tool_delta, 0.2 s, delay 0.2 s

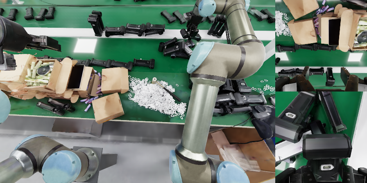R 349 681 771, -4 100 -3, -14 3 99, 52. L -323 331 336, 6 85 53, -100 2 9, 66. Camera 766, -3 90 43, 100 3 0

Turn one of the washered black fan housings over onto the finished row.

R551422415515519488460 L479398567529485510501
